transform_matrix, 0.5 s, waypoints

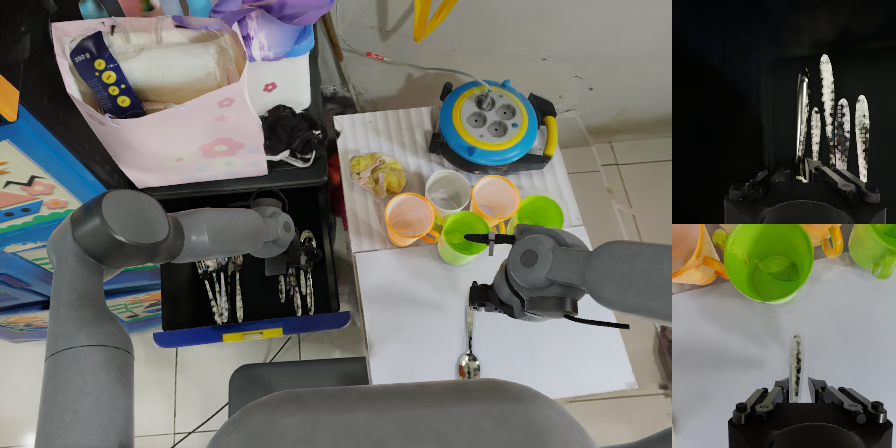R 280 -280 64, 6 3 -100, -15 -99 -4, 24. L 455 26 -215, 0 -24 -97, 0 97 -24, 15. Camera 102 -17 976, 36 -2 -93, -6 -100 0
right matrix: 0.988 -0.147 0.055 0.280 -0.149 -0.988 0.032 -0.280 0.050 -0.040 -0.998 0.064; gripper: 0.024
left matrix: -1.000 0.002 -0.004 0.455 0.003 0.970 -0.244 0.026 0.003 -0.244 -0.970 -0.215; gripper: 0.015

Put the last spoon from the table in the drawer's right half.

right matrix: 0.986 -0.165 0.003 0.285 -0.165 -0.986 0.000 -0.280 0.003 0.000 -1.000 0.020
left matrix: -1.000 0.001 -0.003 0.456 0.002 0.972 -0.237 0.036 0.002 -0.237 -0.972 -0.173; gripper: 0.017
